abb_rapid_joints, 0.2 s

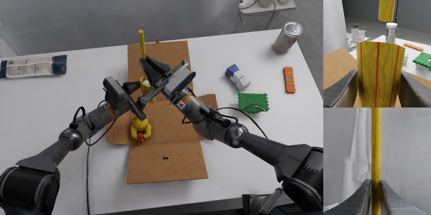R joints 54 95 -54 0 -50 1, 380 12 361, 74 61 29, 64 -77 -1, 9. L joints -18 101 -52 53 -54 -35, 390 22 206, 52 -85 -10, -86 -52 -1, 41. Camera -2 3 875, 43 -3 -90, -12 -99 -3
T_ROB_R: MoveAbsJ [54.3,95.2,-54.4,-0.3,-50.4,0.9], vmax, fine, tool0;
T_ROB_R: g_MoveTo 9.1;
T_ROB_L: MoveAbsJ [-17.5,101.3,-52.0,53.4,-53.9,-34.7], vmax, fine, tool0;
T_ROB_L: g_MoveTo 40.8;

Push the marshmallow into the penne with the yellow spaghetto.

T_ROB_R: MoveAbsJ [54.4,96.9,-53.1,0.0,-52.9,0.6], vmax, fine, tool0;
T_ROB_R: g_MoveTo 0.0;
T_ROB_L: g_MoveTo 0.0;
